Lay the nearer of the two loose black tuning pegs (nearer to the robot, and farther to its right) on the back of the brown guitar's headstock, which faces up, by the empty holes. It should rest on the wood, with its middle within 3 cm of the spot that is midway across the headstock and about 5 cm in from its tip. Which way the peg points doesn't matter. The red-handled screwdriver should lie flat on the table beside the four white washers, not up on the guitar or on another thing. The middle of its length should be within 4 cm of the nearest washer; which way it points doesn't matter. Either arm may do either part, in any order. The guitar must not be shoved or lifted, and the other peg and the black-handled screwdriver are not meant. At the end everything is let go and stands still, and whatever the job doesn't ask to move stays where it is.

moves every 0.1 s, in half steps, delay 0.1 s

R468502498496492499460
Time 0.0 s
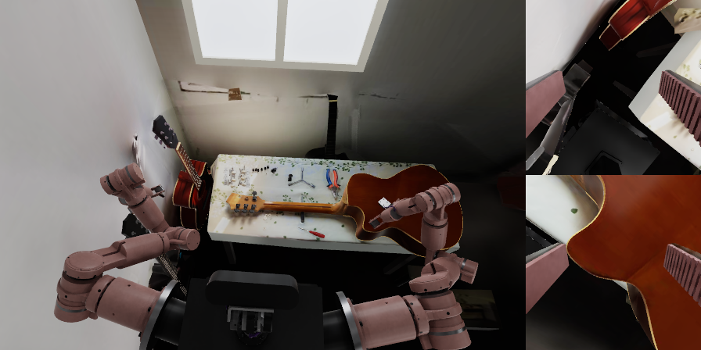C558 R613769366502595530581481556081e638740316 L394767380503595531579479558081e424738334

R437500503494484499460
R412510503490476500466
R400522503488472500485e465482537
R400534501488472498500e471484525
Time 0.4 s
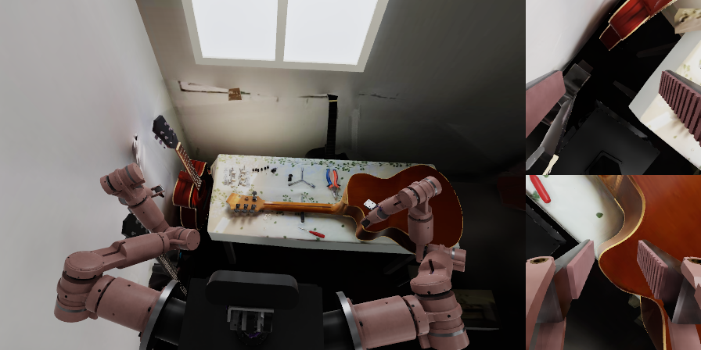C558 R595773364498598521570486570038e630740321 L394767380503595531579479558081e424738334

R409546500488472498500
R411554501488472500500
R413558499488472500500
R413558501488472498500
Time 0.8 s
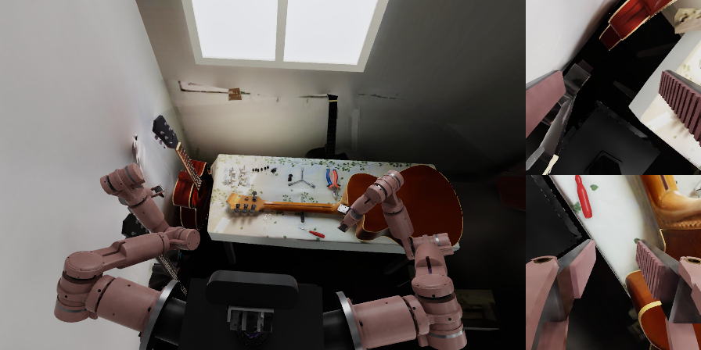C558 R576785362495599510552494585038e621740325 L394767380503595531579479558081e424738334

R413558501488474498500
R427548501490478500500
R443538502492482499500
R471518505498492500500
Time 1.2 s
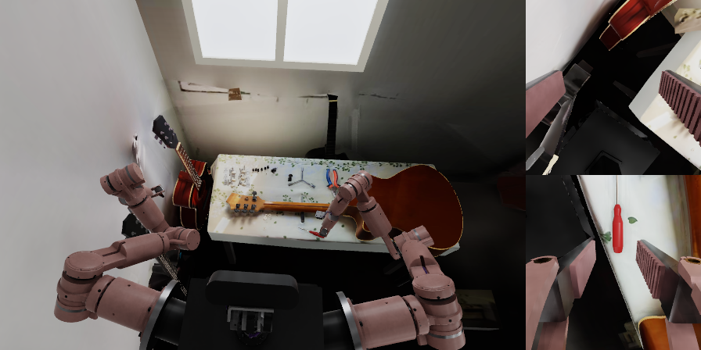C558 R559796361495600500536501593038e610741326 L394767380503595531579479558081e424738334

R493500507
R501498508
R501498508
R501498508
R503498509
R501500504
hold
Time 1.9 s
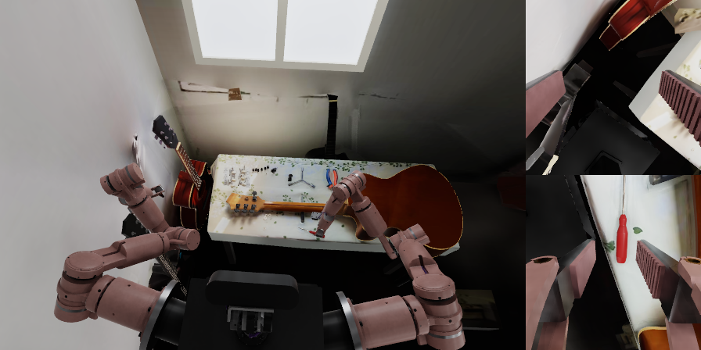C558 R559796362495600501536501593038e608742326 L394767380503595531579479558081e424738334

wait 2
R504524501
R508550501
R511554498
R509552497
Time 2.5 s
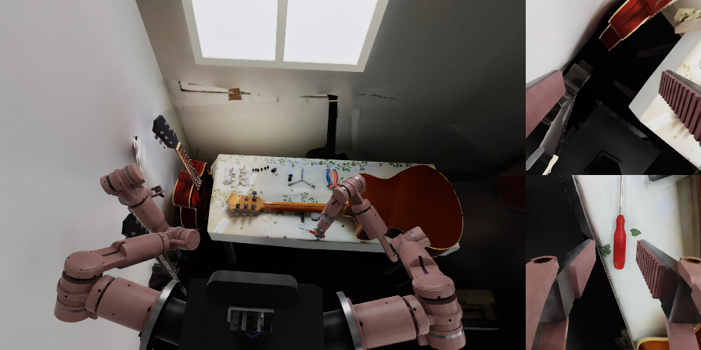C558 R560805363494600502536500593038e610744323 L394767380503595531579479558081e424738334

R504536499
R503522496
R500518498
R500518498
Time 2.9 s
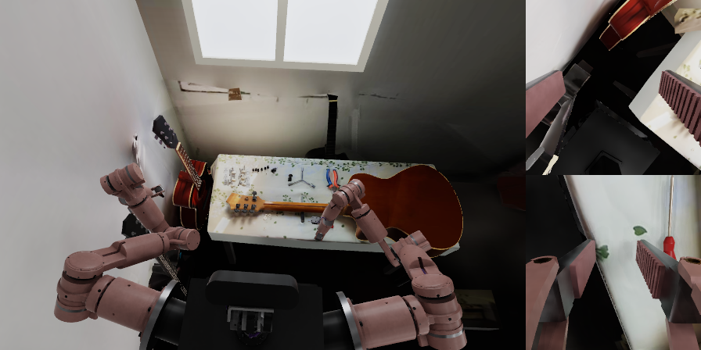C558 R561810363495600502536500593038e610746321 L394767380503595531579479558081e424738334

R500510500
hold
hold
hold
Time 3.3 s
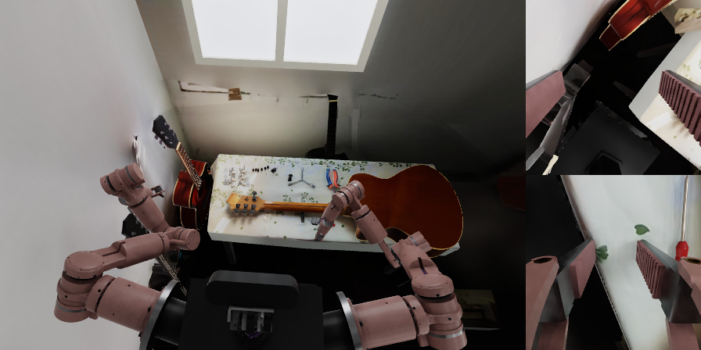C558 R561811363495600501536501593038e611745321 L394767380503595531579479558081e424738334

R504470503
R507442507
R531458542500488498500
R555480570499476494500
R550508560499482494500
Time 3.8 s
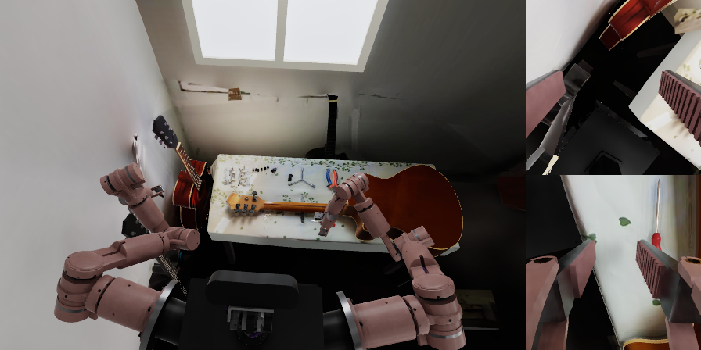C558 R568804372497600500525501597038e612741326 L394767380503595531579479558081e424738334

R534528540500488498500
R517530517
R506524503
R500522498
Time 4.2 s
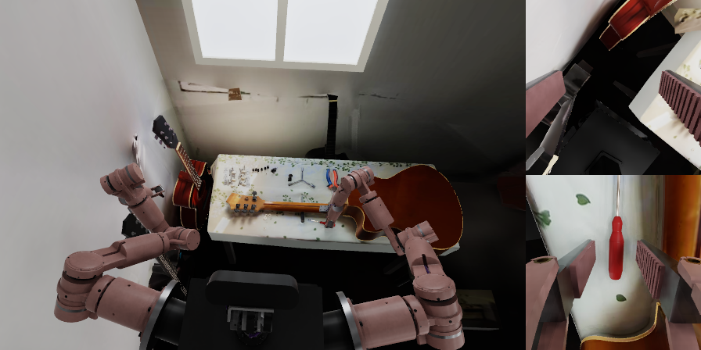C558 R572809376498600500521500598038e614738328 L394767380503595531579479558081e424738334

R500520498
R500510500
hold
hold
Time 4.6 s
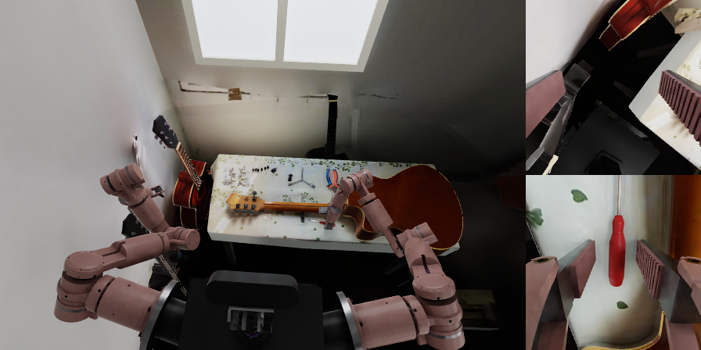C558 R572811376498600500521500598038e613739327 L394767380503595531579479558081e424738334

hold
R500500500500500500471
R500500500500500500471
R500500500500500500482
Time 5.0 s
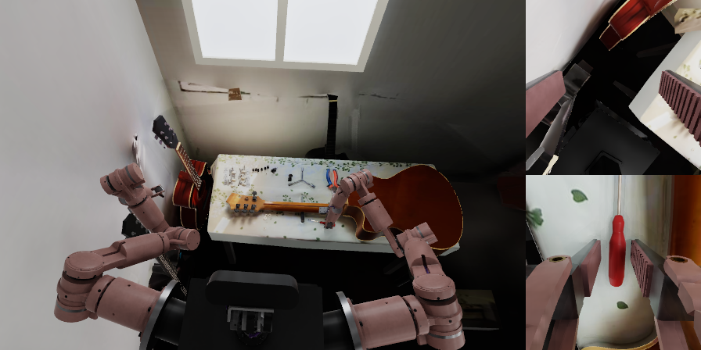C558 R572811376498600500521500598015e613739327 L394767380503595531579479558081e424738334

R500500500500500500495
R500500500500500500495
R500500500500500500495
R500470500500498500504
R500438500
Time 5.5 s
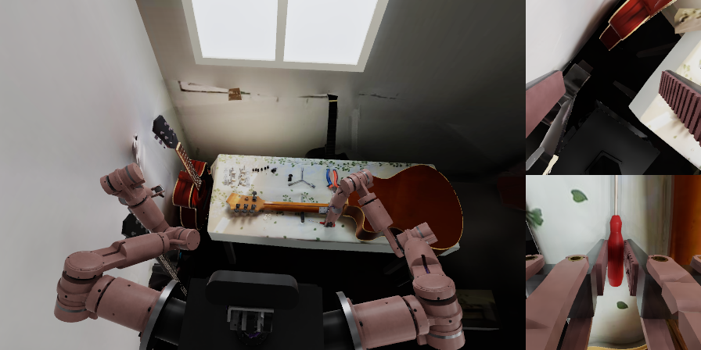C558 R571807375498600499520501598015e612738329 L394767380503595531579479558081e424738334

R465442502502496502500
R431454500500494502500
R409476498500494502500
R397494498502494502500
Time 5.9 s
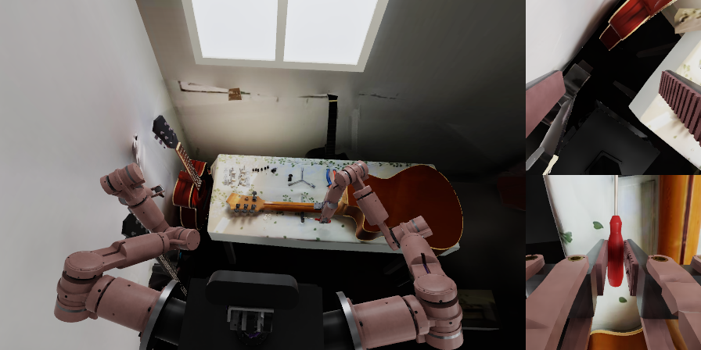C558 R559799375497600500517501599015e604734332 L394767380503595531579479558081e424738334

R394498494500492502500
R394498494500494502500
R391498495502494502500
R393500495499494504500
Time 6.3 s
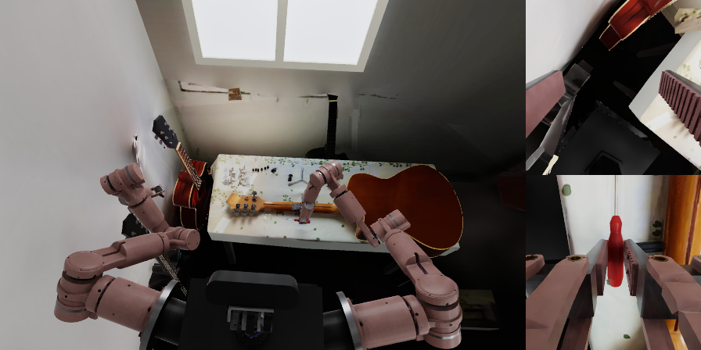C558 R533800374495600500512501599015e584729333 L394767380503595531579479558081e424738334

R396500492499494504500
R396500492500494502500
R430524494500494502500
R464544496500494502500
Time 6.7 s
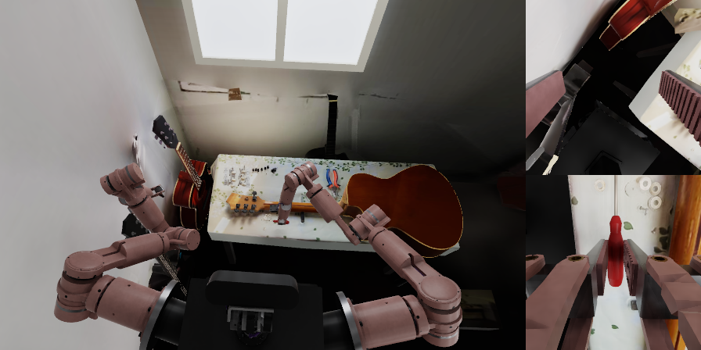C558 R516803374493600500507500600014e571724332 L394767380503595531579479558081e424738334

R486544498
R494532497
R500522498
R500516498
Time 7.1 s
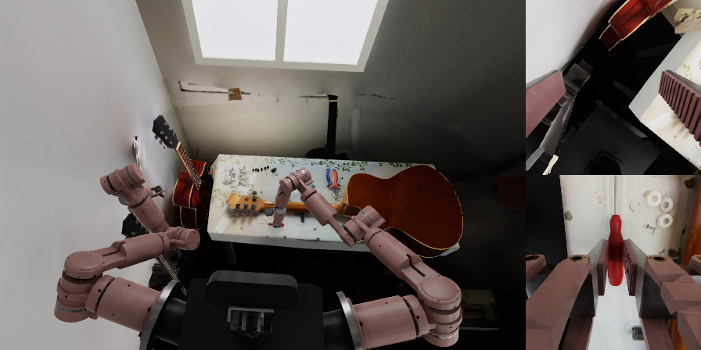C558 R515809374493600500507501600014e568724331 L394767380503595531579479558081e424738334

R500510500
hold
hold
hold
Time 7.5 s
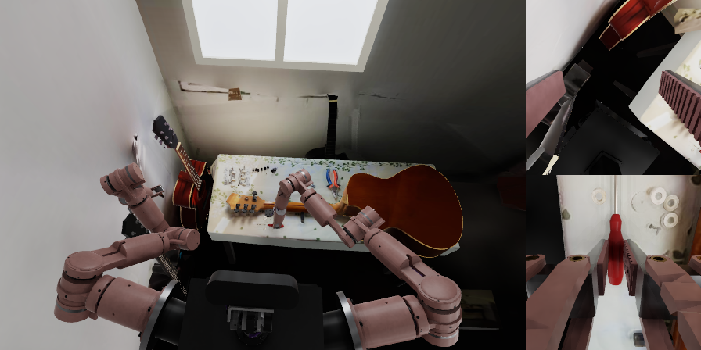C558 R515810374493600500507501600014e568724330 L394767380503595531579479558081e424738334

R500500500500498500523
R500500500500498500523
R500500500500500500516
hold
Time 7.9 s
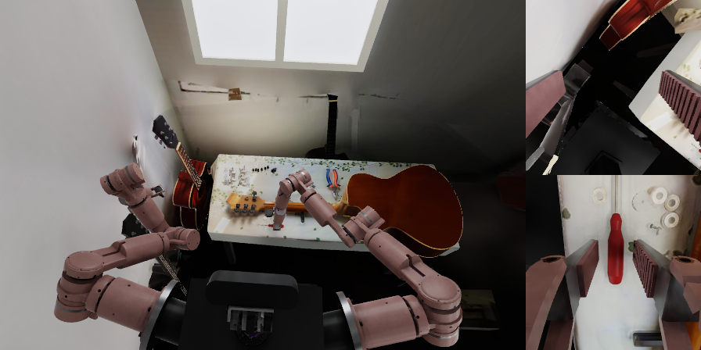C558 R515811374493600500506501600035e568724330 L394767380503595531579479558081e424738334

hold
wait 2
R500468502502504502500
R502438502503508505500
R504426513508522510500
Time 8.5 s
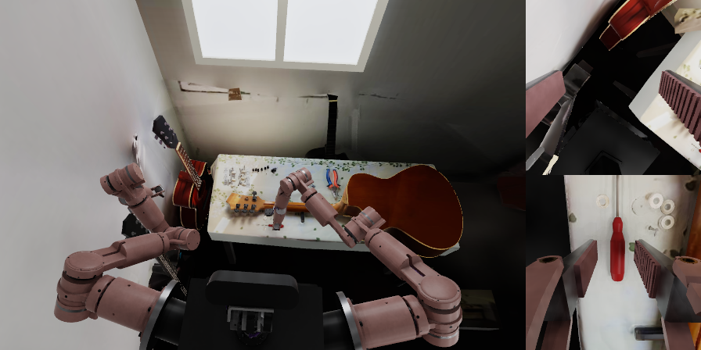C558 R514801374490599502513499599035e572727331 L394767380503595531579479558081e424738334

R507422517513536517500
R518446538515538519500
R526468557513538519500
R534486571513540519500
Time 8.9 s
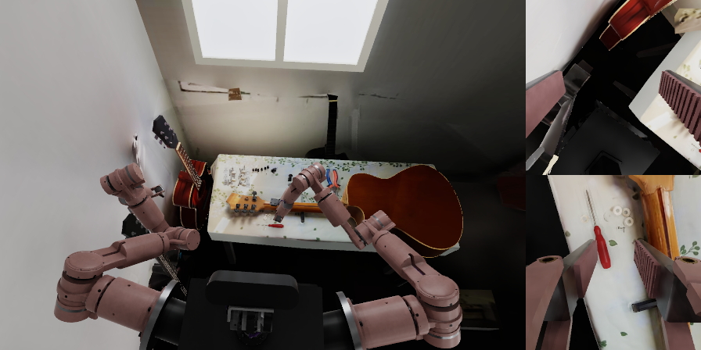C558 R517791381480597515538494592035e580732330 L394767380503595531579479558081e424738334

R536500582513540519500
R540506582513540519500
R538504582513540519500
R539508580513538519500
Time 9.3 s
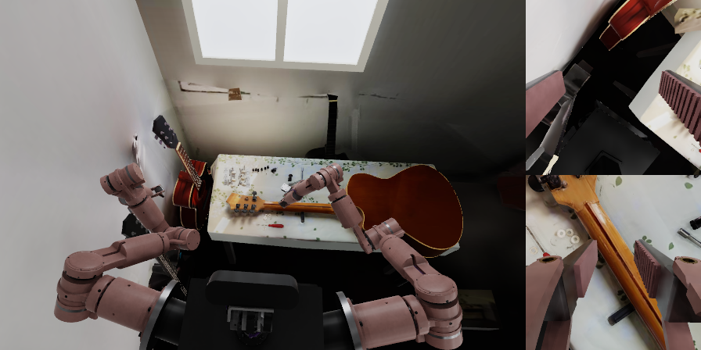C558 R525791400473591532566493575035e588738328 L394767380503595531579479558081e424738334

R539512580513538519500
R539518578511540518500
R538522576511540518500
R532524562512532514500
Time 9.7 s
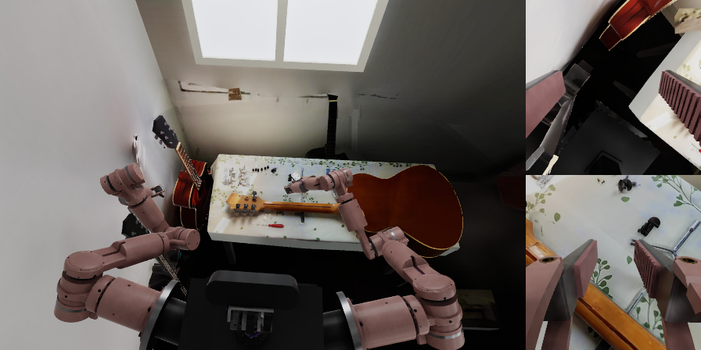C558 R534795420474582552588498548035e590742325 L394767380503595531579479558081e424738334

R526524551510528512500
R514514527503514507500
R502504502
hold
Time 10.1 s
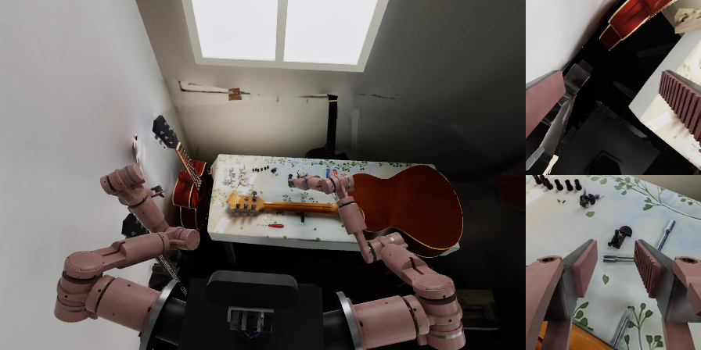C558 R537797425476579556592500539035e589743324 L394767380503595531579479558081e424738334

hold
hold
R491518519
R483536538
R484532532
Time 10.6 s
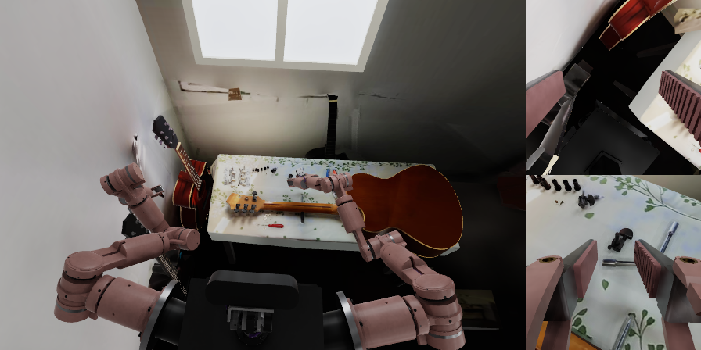C558 R535801429476579556592500539035e587741325 L394767380503595531579479558081e424738334

R488524522
R491520519
R491518515
R495510505
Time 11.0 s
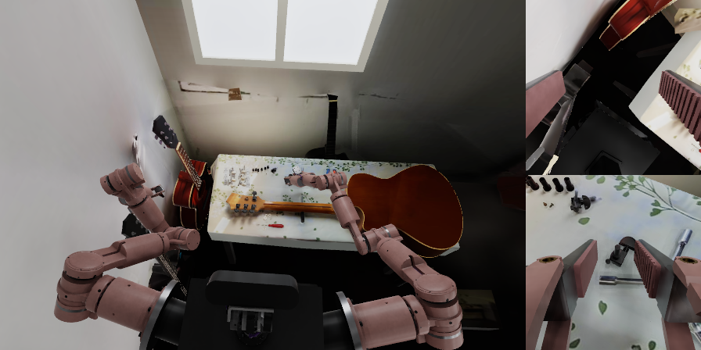C558 R533806434476579556592501539035e583737329 L394767380503595531579479558081e424738334

hold
hold
hold
hold
R500500500500500500471
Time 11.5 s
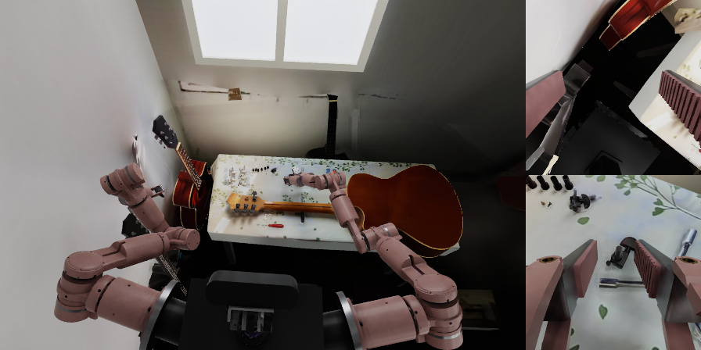C558 R533806434476579556592501539030e583736329 L394767380503595531579479558081e424738334

R500500500500500500471
R500500500500500500481
hold
hold
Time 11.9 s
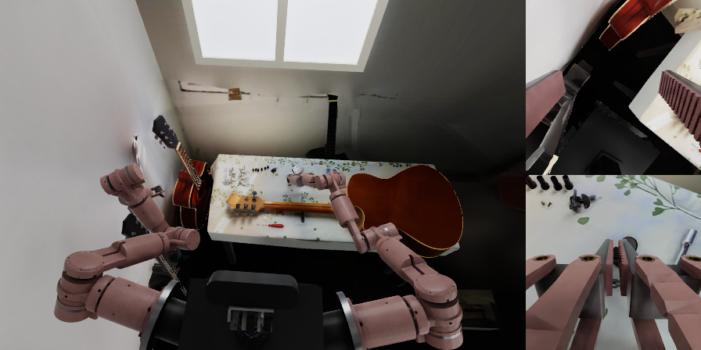C558 R533806434476579556592501539005e583736329 L394767380503595531579479558081e424738334

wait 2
R496470497500498500507
R493440495500494500500
R473430483502486500500
R454428472502482500500
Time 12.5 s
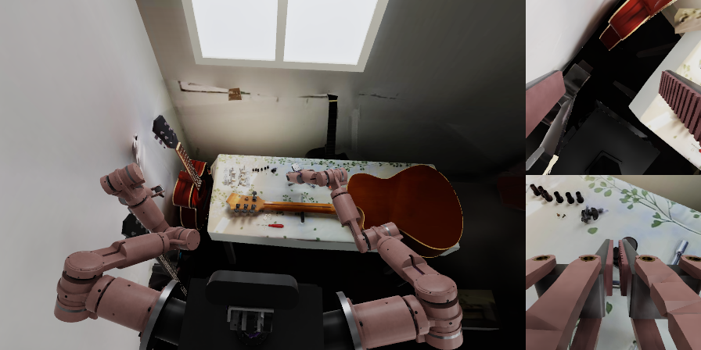C558 R530796432472579555590501544005e583736329 L394767380503595531579479558081e424738334

R434460458500482500500
R418490447500482500500
R413500442500482500500
R413500442500482500500
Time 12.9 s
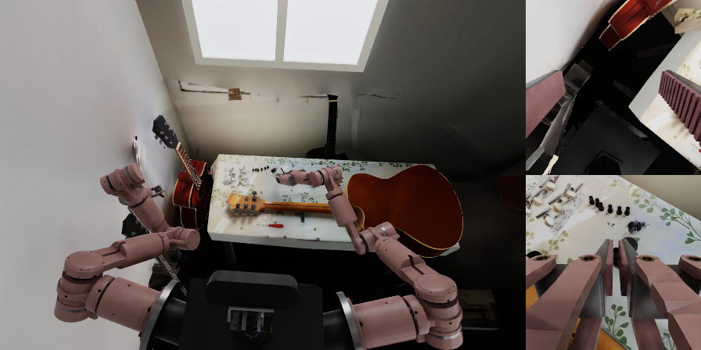C558 R511790420464579550582501558005e579736327 L394767380503595531579479558081e424738334

R413500440500482500500
R413500442500482500500
R413500442500482500500
R413500440500482500500
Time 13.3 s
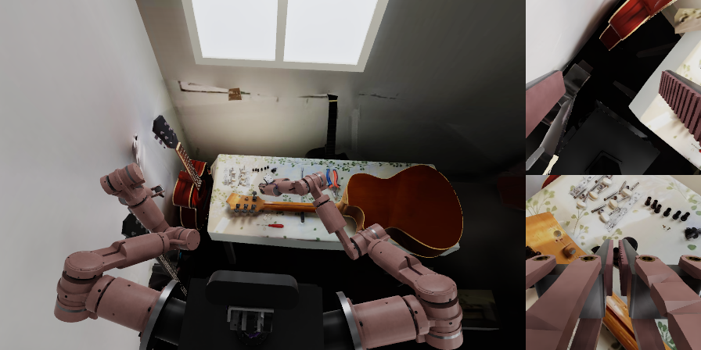C558 R492791407458579544573501568005e572736324 L394767380503595531579479558081e424738334

R429500451500486500500
R444500462500488500500
R471500481500494500500
R494500497
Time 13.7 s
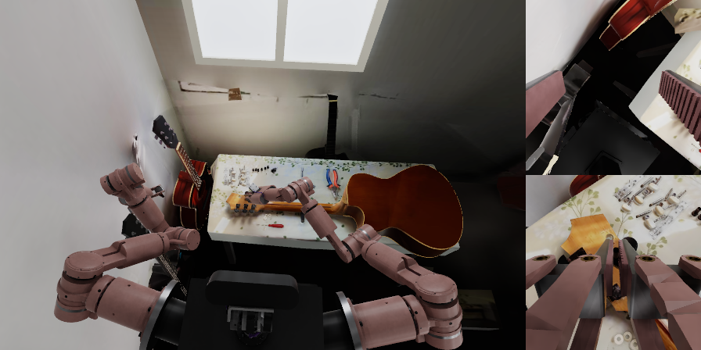C558 R482790400455579541568501573005e567735322 L394767380503595531579479558081e424738334

hold
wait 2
R476502500
R450504497
R440502496
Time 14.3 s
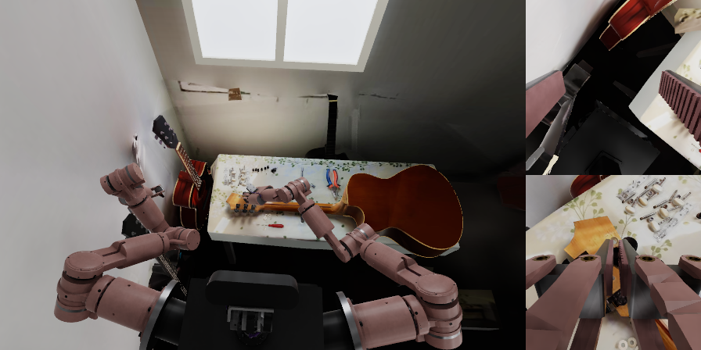C558 R478791400455579542568500573005e563731322 L394767380503595531579479558081e424738334

R441502498
R464510498
R488520498
R498522498
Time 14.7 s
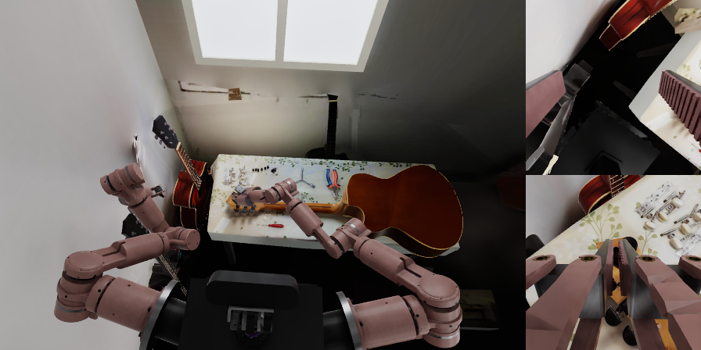C558 R470793400455579542568500573005e556724322 L394767380503595531579479558081e424738334

R500516498
R500508500
hold
hold
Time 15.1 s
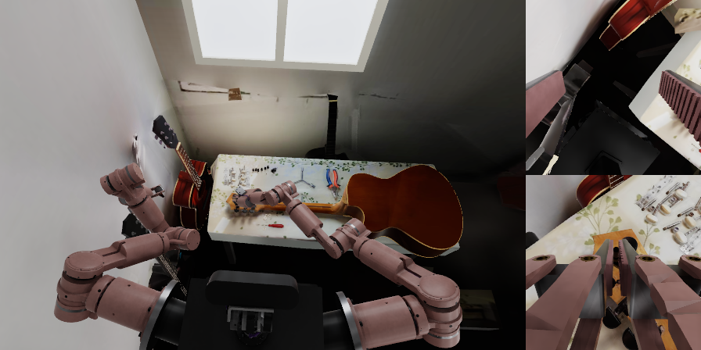C558 R470796400455579541568500573005e556724322 L394767380503595531579479558081e424738334

hold
hold
R500500500500500500532
R500500500500500502532
R500500500500500500522
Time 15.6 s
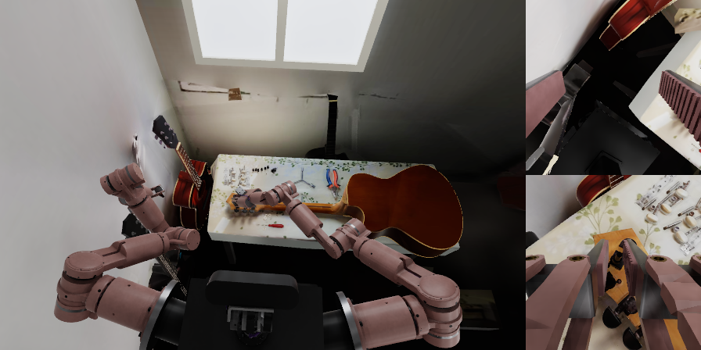C558 R470796400455579541568501573033e556724322 L394767380503595531579479558081e424738334

R500500500500500500506
hold
hold
hold
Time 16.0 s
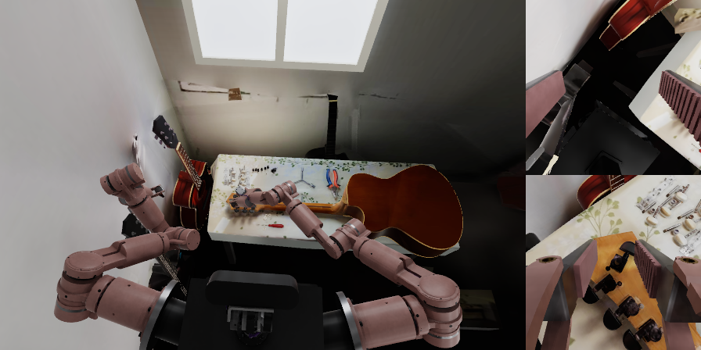C558 R469795400455579542568501573035e557726322 L394767380503595531579479558081e424738334

R512484490
R522466479
R531458471
R539452464
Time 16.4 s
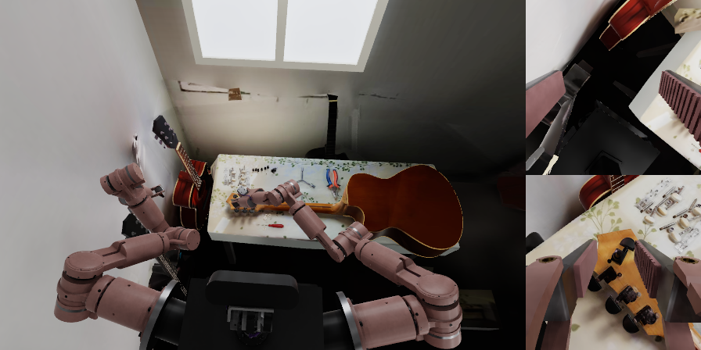C558 R475787395454579542568501573035e562732320 L394767380503595531579479558081e424738334

R536458470
R531464473
R517482485
R504498499
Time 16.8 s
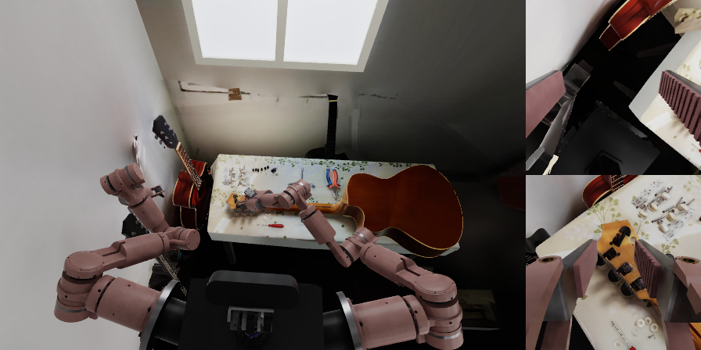C558 R480781390454579542568501573035e566737319 L394767380503595531579479558081e424738334

hold
hold
hold
hold
